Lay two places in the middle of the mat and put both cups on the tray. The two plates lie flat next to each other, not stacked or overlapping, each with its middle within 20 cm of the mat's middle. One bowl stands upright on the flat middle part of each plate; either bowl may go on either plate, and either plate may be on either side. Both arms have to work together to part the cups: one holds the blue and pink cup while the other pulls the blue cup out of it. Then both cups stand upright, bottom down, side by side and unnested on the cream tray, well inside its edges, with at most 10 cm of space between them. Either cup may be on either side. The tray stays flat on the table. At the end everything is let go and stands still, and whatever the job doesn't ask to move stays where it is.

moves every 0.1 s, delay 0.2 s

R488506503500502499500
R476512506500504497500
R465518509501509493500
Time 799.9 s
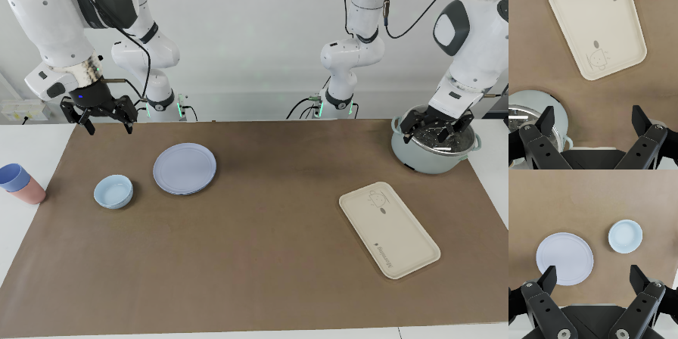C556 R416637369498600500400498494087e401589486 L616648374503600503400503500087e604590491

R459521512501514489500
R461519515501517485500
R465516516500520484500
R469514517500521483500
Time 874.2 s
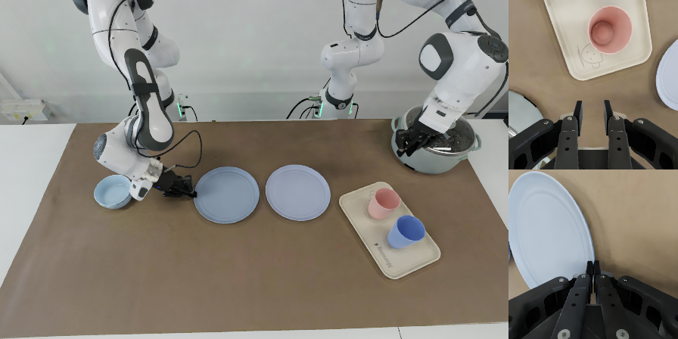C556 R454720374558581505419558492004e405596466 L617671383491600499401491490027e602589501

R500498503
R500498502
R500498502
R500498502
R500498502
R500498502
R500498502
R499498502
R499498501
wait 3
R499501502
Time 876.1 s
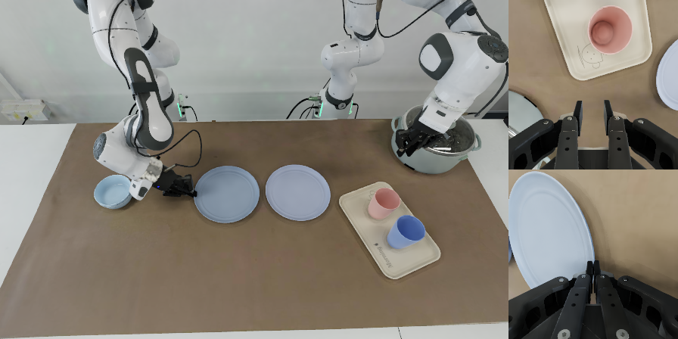C556 R454719374558581505419558492014e405596466 L617671383491600499401491490027e602589501

R489488501500500501510
R480479500500500501510
R467476500500500502509
R457477500500500505500
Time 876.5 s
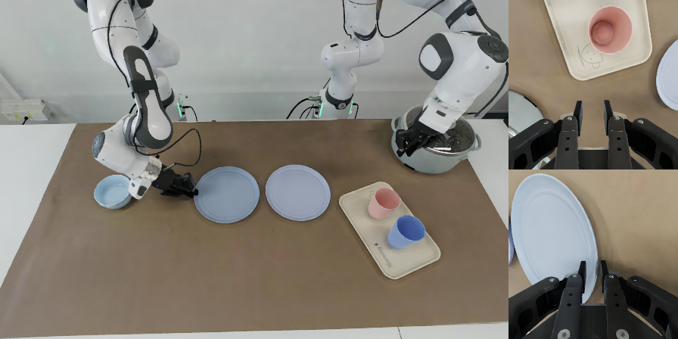C556 R453717374559581504420559491029e404595468 L617671383491600500401491490027e602589501

R451483501500500508500
R449489502501500511500
R449493503501500513500
R450495502501500513500
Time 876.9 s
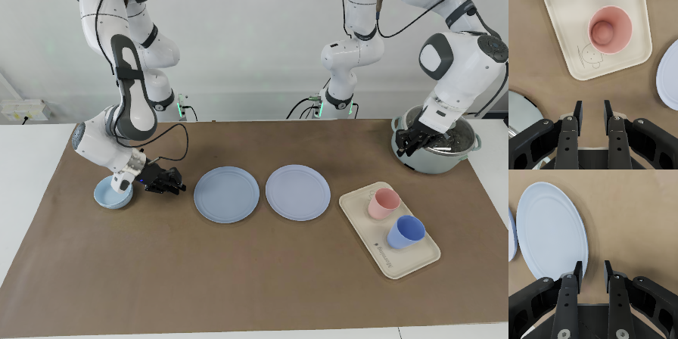C556 R440709373555583503417555490029e402593473 L617671383491600500401491490027e602589501

R450495501501500513500
R449495501500500513500
R448495500500500514500
R448494500500501514500
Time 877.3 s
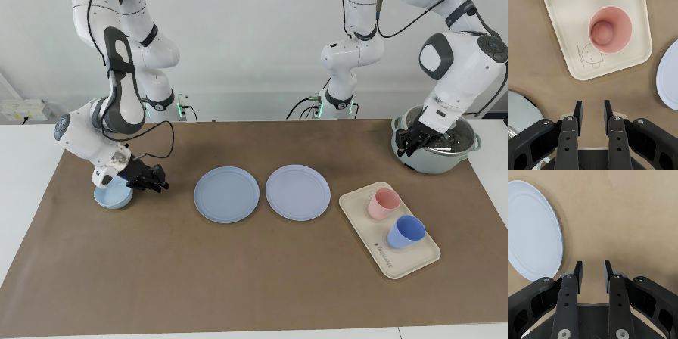C556 R426707373545589503411545490029e400592476 L617671383491600500401491490027e602589501

R449493500500501514500
R449493499500501514500
R448493499500500514500
R448493498500500514500
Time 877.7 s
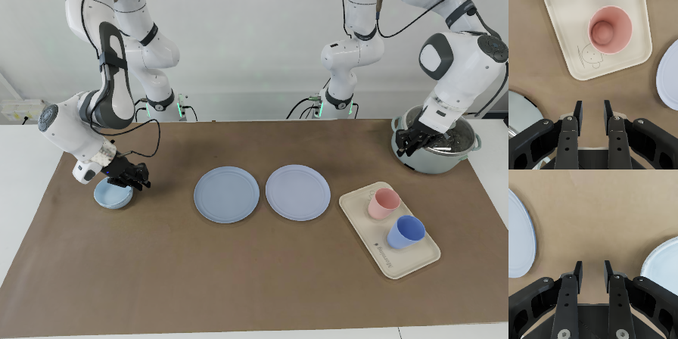C556 R412705373534594502407534490029e398591479 L617671383491600499401491490027e602589501

R448493497500500514500
R448492496500501514500
R447492494500501514500
R448491493500501513500
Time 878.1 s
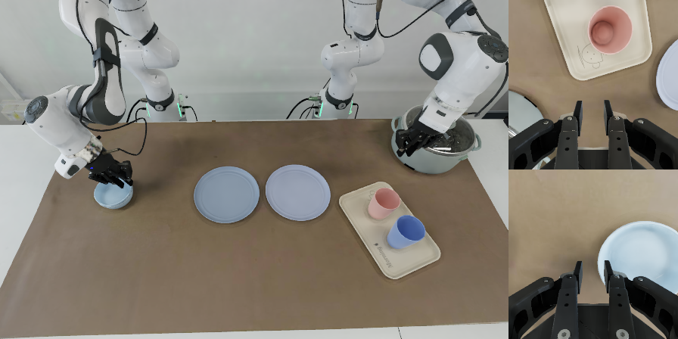C556 R395703374521598502403521490029e397590482 L617671383491600499401491490027e602589501

R461493493500501510500
R465495492500500509500
R467497492500500509500
R467498492500500509500
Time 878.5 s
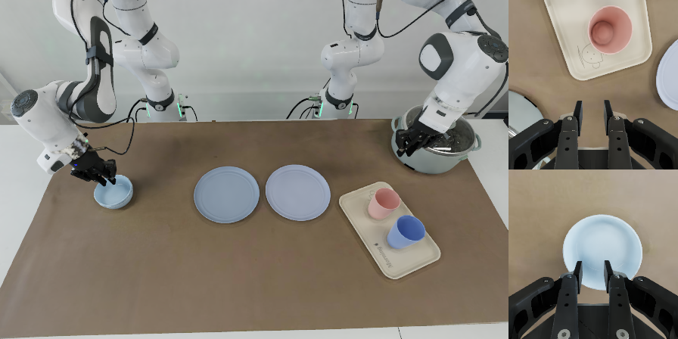C556 R385701374514599501402514490029e396590482 L617671383491600499401491490027e602589501

R472498492500500508500
R475501491500501506500
R479504491500500505500
R480505490500500505500
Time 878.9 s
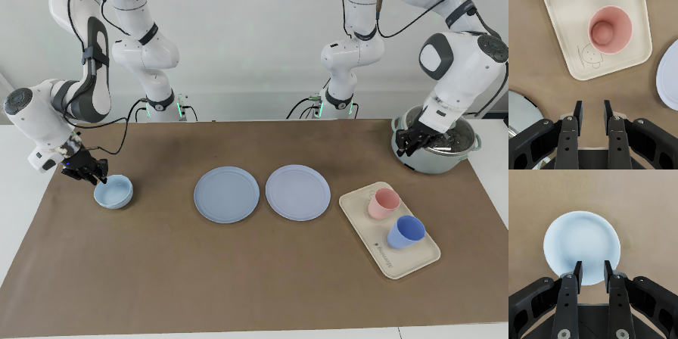C556 R379701374510599501401510490029e395590483 L617671383491600499401491490027e602589501

R480507490500500505500
R481508489500499505500
R481510488500499505500
R481511488500499504500
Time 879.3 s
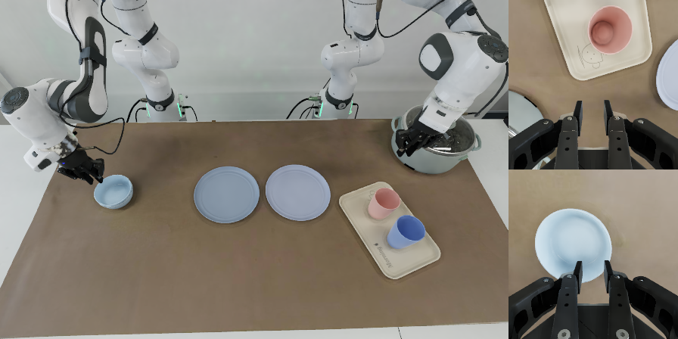C556 R376701375509600501401509491029e395590483 L617671383491600499401491490027e602589501

R482511487499499504500
R484510487499498504500
R487509487499498504500
R489508487499498504500
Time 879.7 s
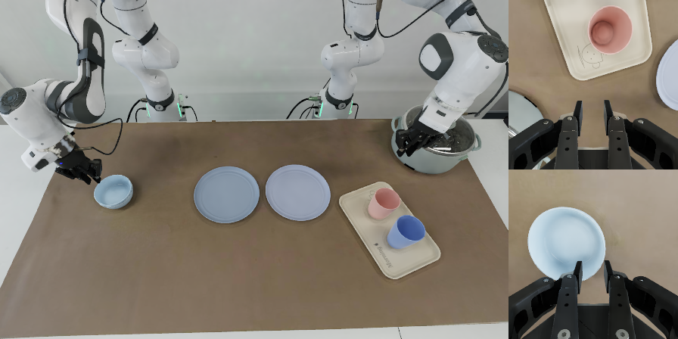C556 R374702375509600501401509492029e395590482 L617671383491600499401491490027e602589501

R489508487500498504500
R489508487500498504500
R491507489500498503500
R494505490
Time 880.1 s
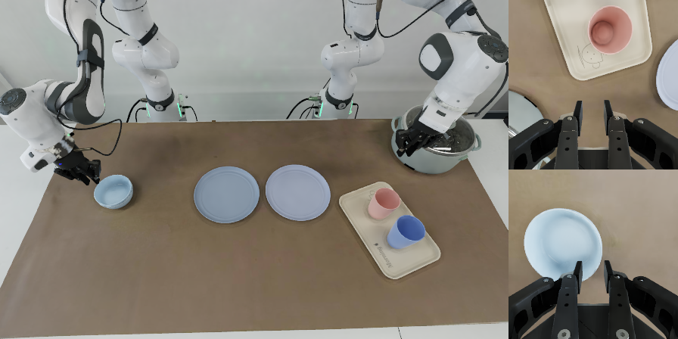C556 R373703374507600501401507491029e394590481 L617671383491600499401491490027e602589501

R497502493
R499499496
R500498499
R501497501
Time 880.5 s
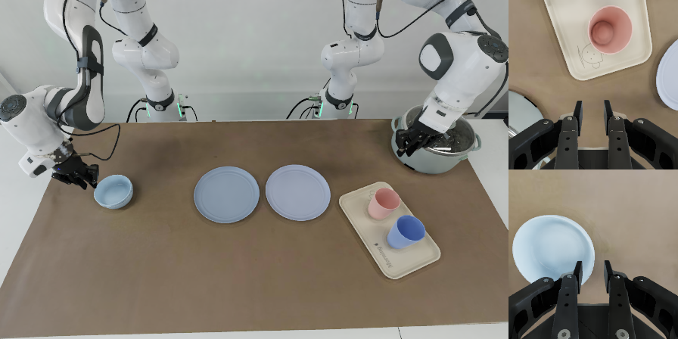C556 R371704372505600501401505490029e394591478 L617671383491600499401491490027e602589501

R501498503
R501498503
R501498503
R501498504
R501498504
R501498503
R502498503
R502498503
R501498503
R501499502
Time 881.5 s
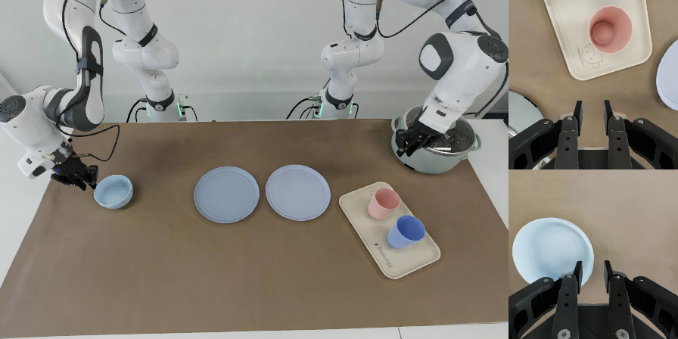C556 R371704371505600501401505490029e394591478 L617671383491600500401491490027e602589501

R501499502
R501500502
R501501502
R501502502
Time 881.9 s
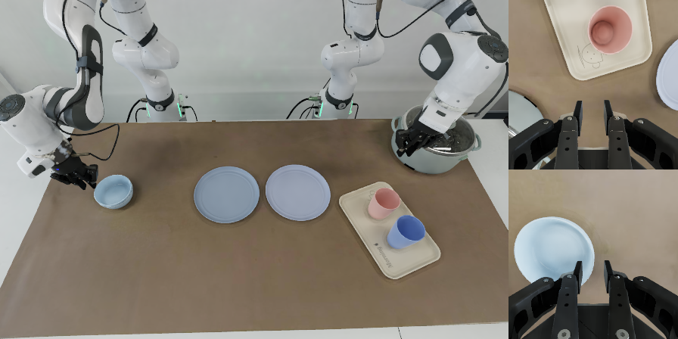C556 R371703372505600501401505490029e394591478 L617671383491600500401491490027e602589501

R501502502
hold
hold
R501512500
R501524499
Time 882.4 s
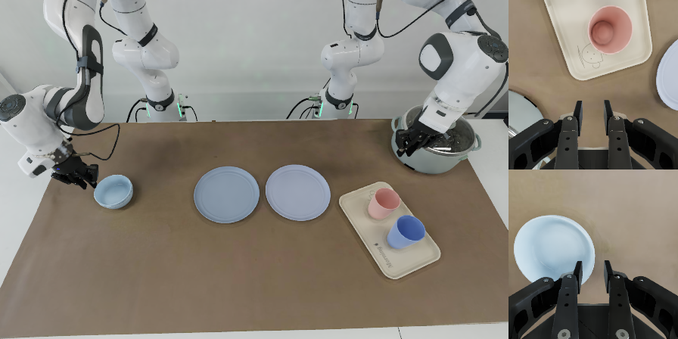C556 R371704372506600501401506490029e394591478 L617671383491600500401491490027e602589501

R501529498
R501529496
R500522494
R499515492
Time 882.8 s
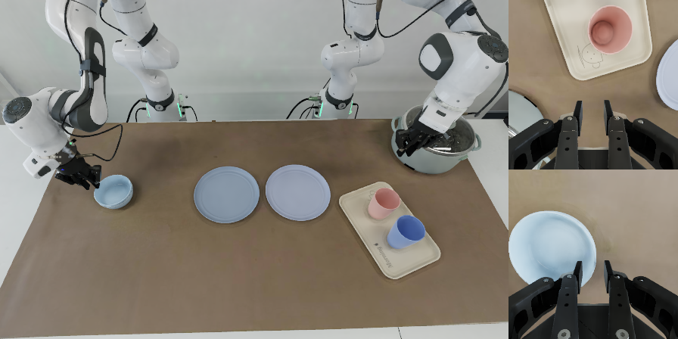C556 R372709374505600501401505490029e394591478 L617671383491600500401491490027e602589501

R499510491
R499508490
R499507490
R499507491
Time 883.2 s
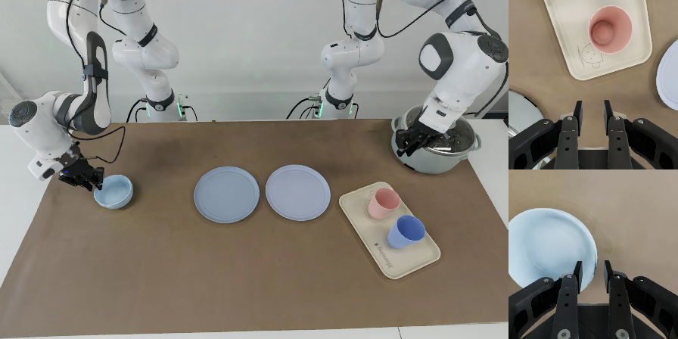C556 R372711374505600501401505490029e394591477 L617671383491600500401491490027e602589501

R500505493
R500502493
R501499494
R501498496
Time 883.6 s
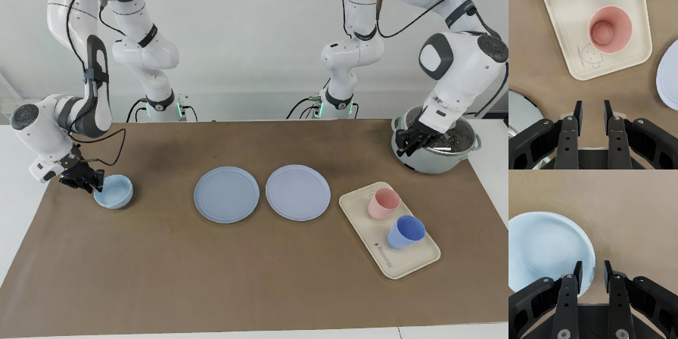C556 R371713373505600501401505490029e394592475 L617671383491600500401491490027e602589501

R501498498500500500470
R501498501500500500470
R501499502501500500471
R501499502501500500486
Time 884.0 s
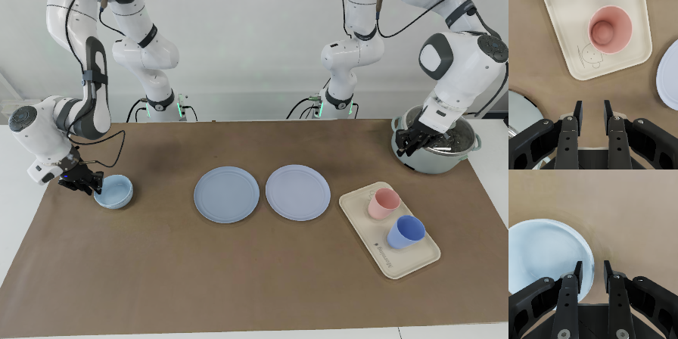C556 R371713371505600500401505490014e394592474 L617671383491600500401491490027e602589501

R501499502501500500495
R501500502500500500495
R501500502500500500495
R501500502
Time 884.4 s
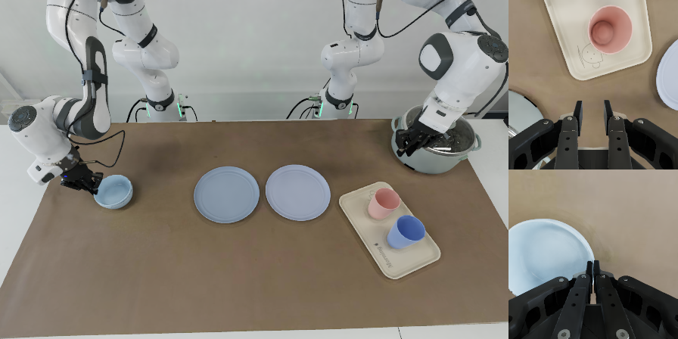C556 R371713372505600501401505490004e394592475 L617671383491600500401491490027e602589501

R500500502
R500500502
R500500502
R500493502
R500487502
R500476502
R500465501
R500455501
R499449502
R498461502
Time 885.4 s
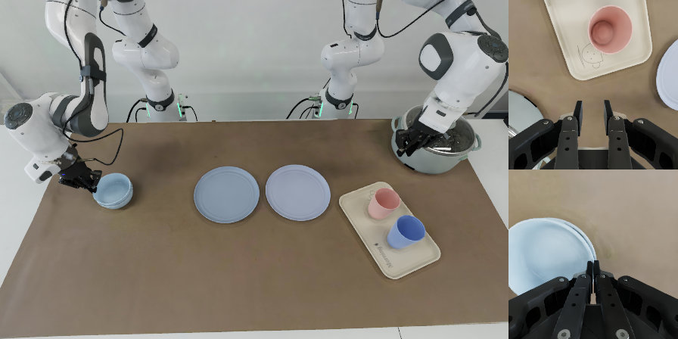C556 R372707371506600501401506490004e394592477 L617671383491600500401491490027e602589501

R497475503
R496488503
R495496502
R495497502
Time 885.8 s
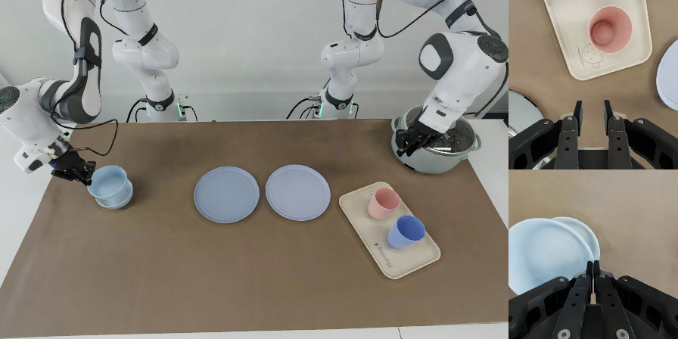C556 R373698371507600500401507489004e394590481 L617671383491600500401491490027e602589501

R495497502
R495497502
R496497502
R497497501
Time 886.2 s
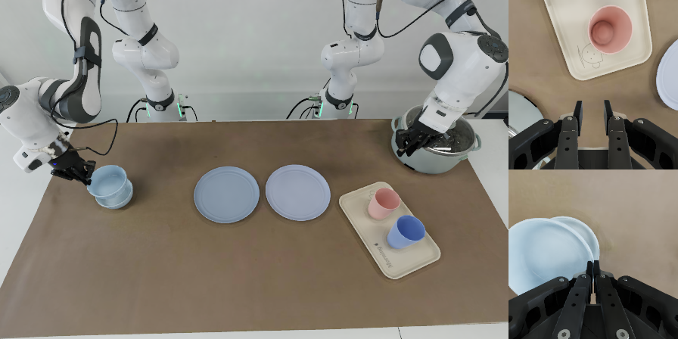C556 R372698372506600501401506489004e394590481 L617671383491600500401491490027e602589501

R499497501
R500498501
hold
hold
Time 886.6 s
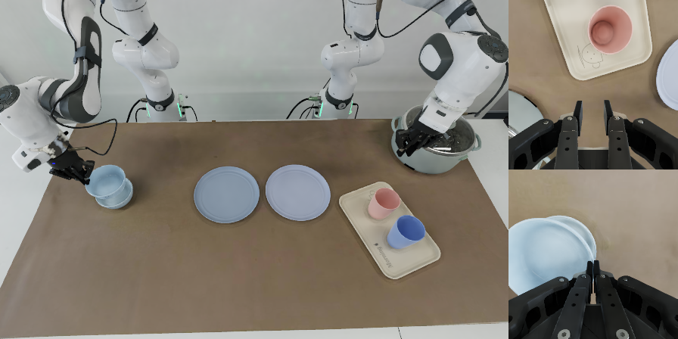C556 R371697372505600501401505490004e394590481 L617671383492600500401491490027e602589501

hold
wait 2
R514501501
R527502501
R540502502
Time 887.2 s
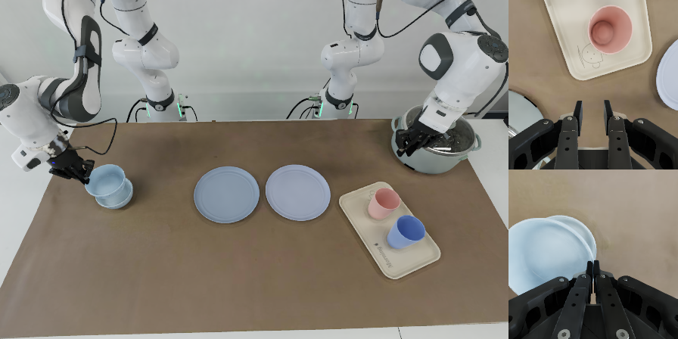C556 R372697372505600501401505490004e395590482 L617671383492600500401491490027e602589501

R547502503
R549502505
R548502505
R546502505
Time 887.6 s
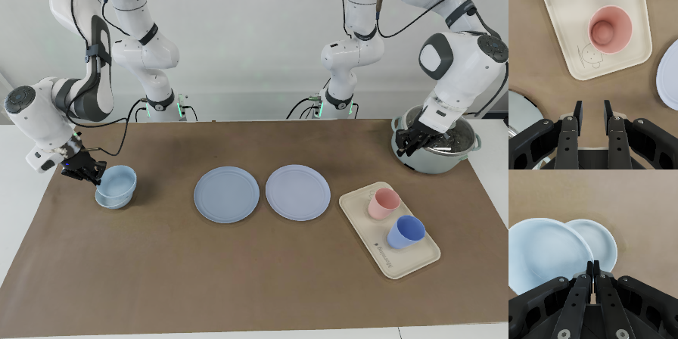C556 R384697371505600501401505490004e396590482 L617671383492600500401491490027e602589501

R545503504
R545503504
R545503503
R545503502
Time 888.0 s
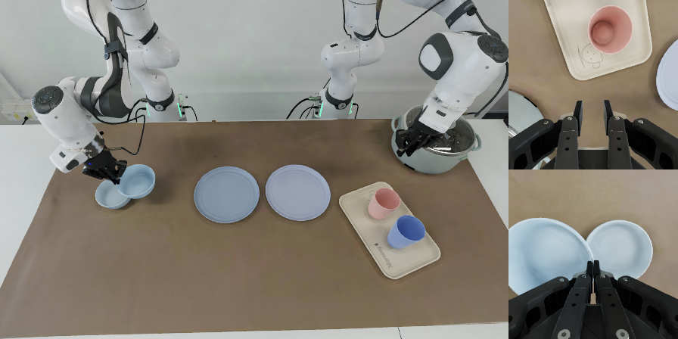C556 R399697373505600502401505490004e399589484 L617671383492600500401491490027e602589501

R545503502
R545503501
R545504501
R545504501
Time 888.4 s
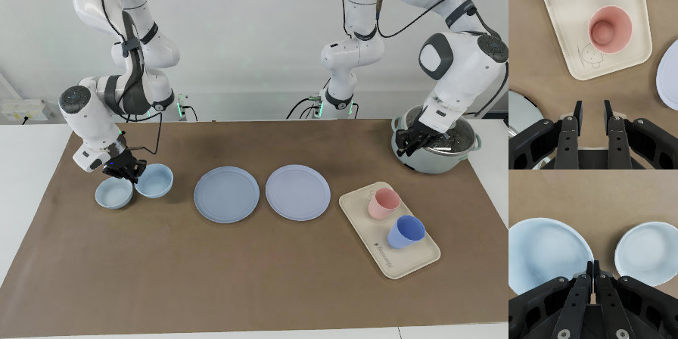C556 R413697373505600502401505490004e401589484 L617671383492600500401491490027e602589501

R545505500
R545505499
R546505497
R546506496
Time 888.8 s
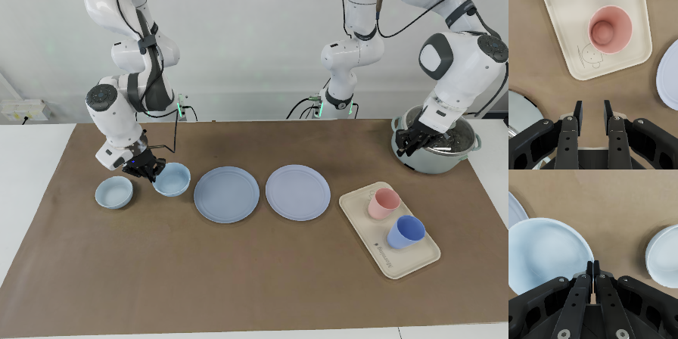C556 R427697375505600502401505490004e403589484 L617671383492600500401491490027e602589501

R547507494
R548507492
R549508490
R550508488
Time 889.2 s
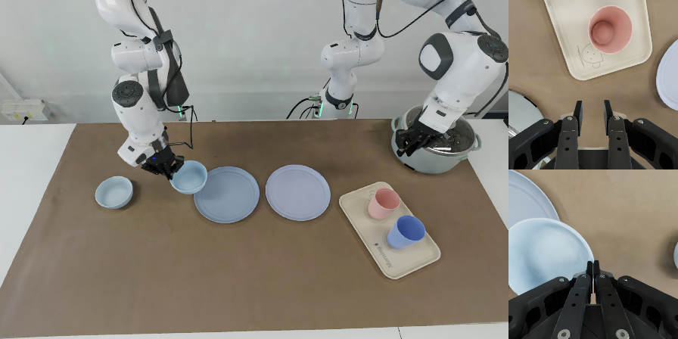C556 R440697377504600501401505490004e405590484 L617671383492600500401491490027e602589501

R550508487
R551508486
R551508487
R552508487
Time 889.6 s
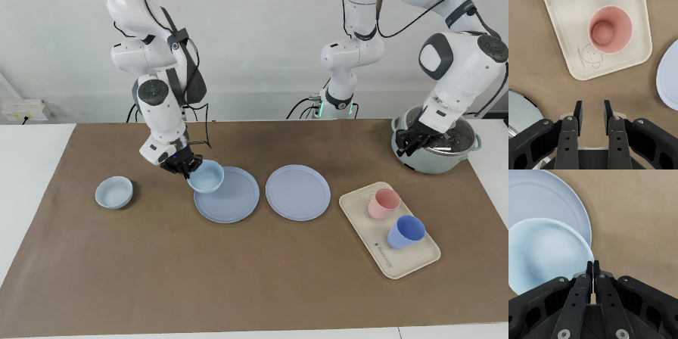C556 R454697378504600501401504490004e408590482 L617671383492600500401491490027e602589501

R552509488
R553509489
R553509489
R553508490
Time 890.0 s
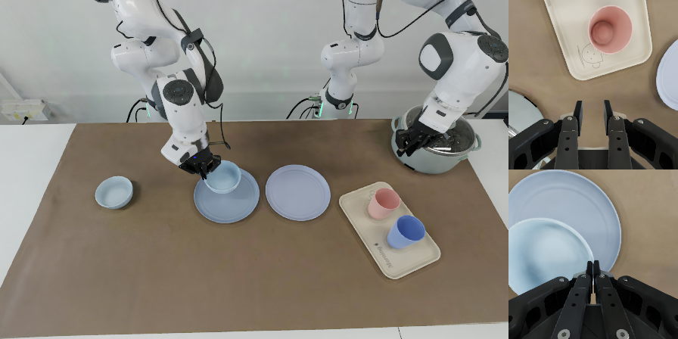C556 R468698378504600500401504490004e411592477 L617671383492600500401491490027e602589501

R553508490
R553508491
R553508491
R554508491
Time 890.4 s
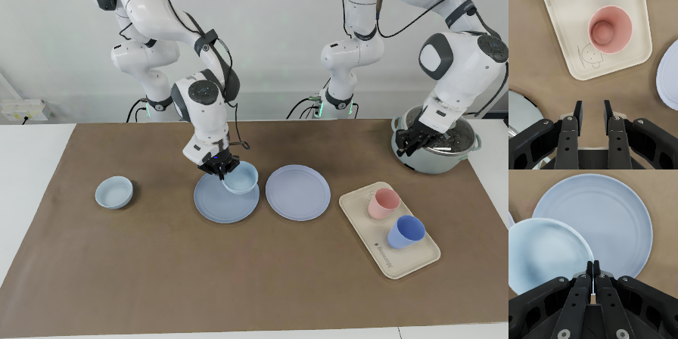C556 R482698378504600499401504490004e415595473 L617671383492600500401491490027e602589501

R554508491
R554508491
R555509491
R555509491
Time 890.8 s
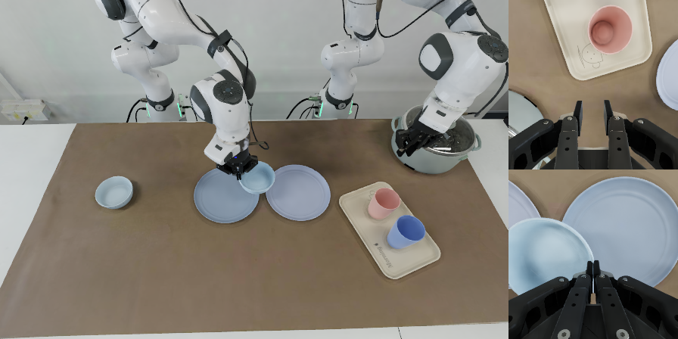C556 R496698378504600499401504490004e420598468 L617671383492600500401491490027e602589501

R556510492
R556511492
R556513492
R554518492
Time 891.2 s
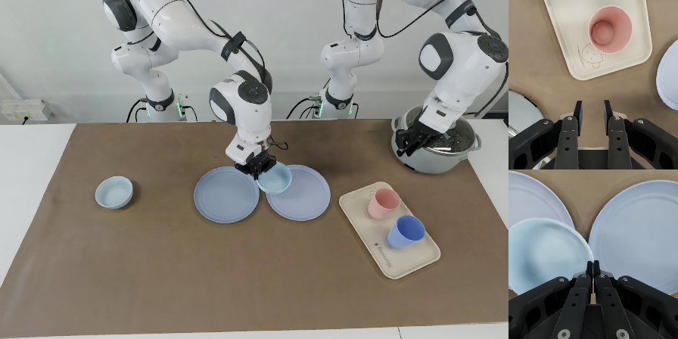C556 R510698378504600499401504490004e427603463 L617671383492600500401491490027e602589501

R549521492
R540521492
R530524492
R522525492
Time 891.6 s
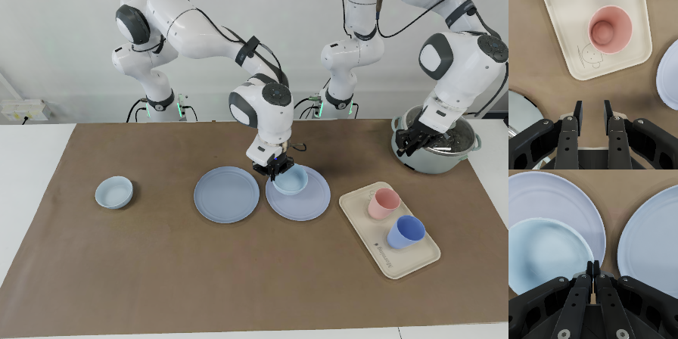C556 R522701379504600499401504490004e433609459 L617671383492600500401491490027e602589501

R516525492
R514523493
R514520494
R514516494
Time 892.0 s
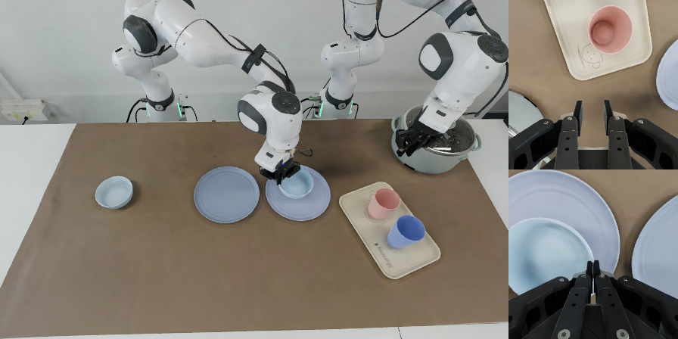C556 R525706378503600500401503490004e436613456 L617671383492600499401492490027e602589501

R513515494
R512516493
R511518493
R511520493
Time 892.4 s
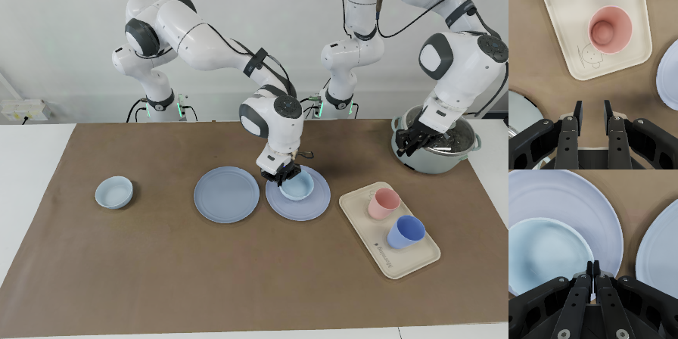C556 R526709378503600500401503490004e437614455 L617671383492600499401492490027e602589501

R510518493
R510515494
R509512494
R509510494
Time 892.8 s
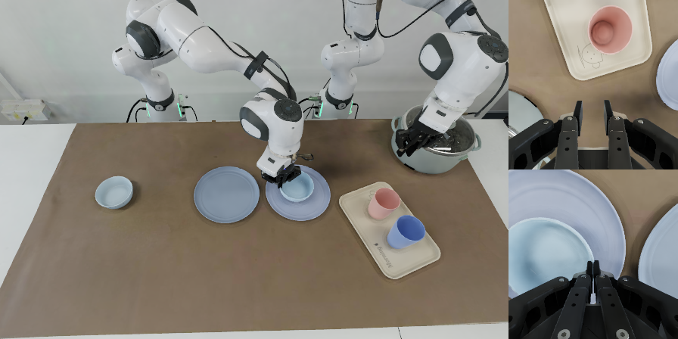C556 R527711378503600501401503490004e437615455 L617671383492600499401492490027e602589501

R509509494
R508509495
R507507496
R505503498
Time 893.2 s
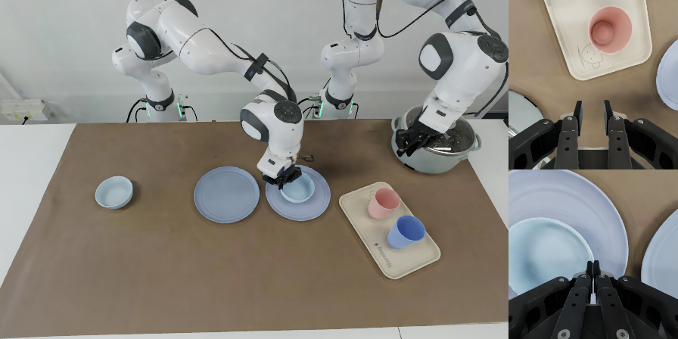C556 R528713377504600500401504490004e438616454 L617671383492600499401492490027e602589501

R503501500
R502501501
hold
R500501502
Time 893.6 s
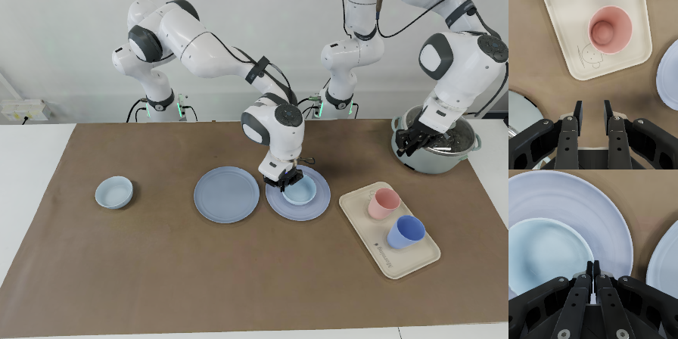C556 R529713376505600500401505490004e438617453 L617671383492600499401492490027e602589501

R499501502
R499501502
R499501502
R499501501
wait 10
R499500501501500500524
R499499501501500500524
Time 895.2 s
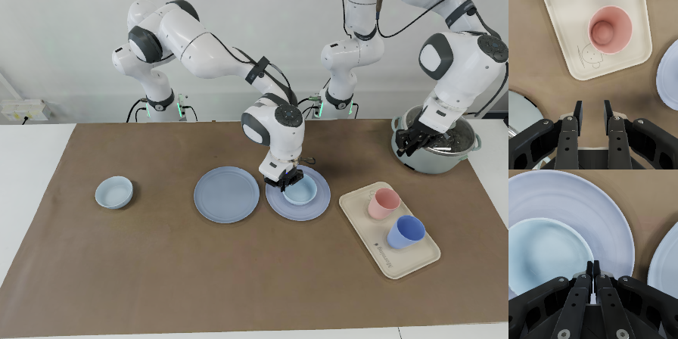C556 R529713376505600500401505490004e438617453 L617671383492600499401492490027e602589501

R499498501501500500524
R499495500500500500513
R496479499
R493465498
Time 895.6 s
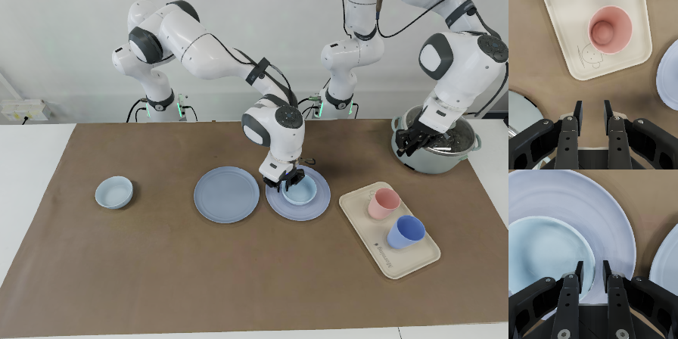C556 R529715377505600501401505490028e438617453 L617671383492600499401492490027e602589501

R479461498
R466461498
R454468499
R446477503
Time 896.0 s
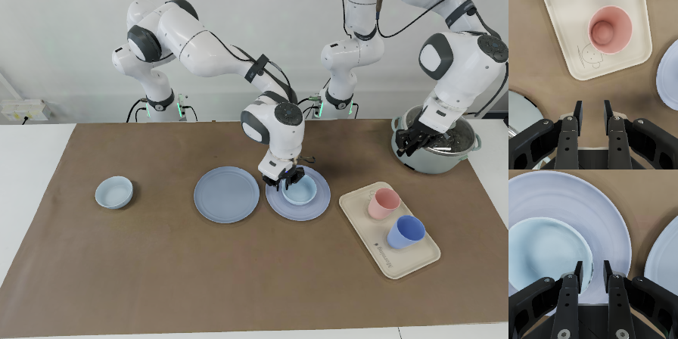C556 R527709375505600500401505491028e436615454 L617671383492600499401491490027e602589501

R443484507
R444486509
R446488510
R446488510500500497500
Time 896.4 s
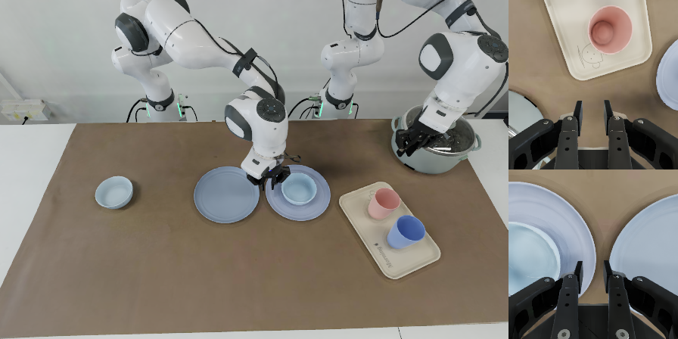C556 R512706373503600501400503490028e430609456 L617671383492600499401491490027e602589501

R446488509500500497500
R446487508500500497500
R446487507499500497500
R446487506499500496500
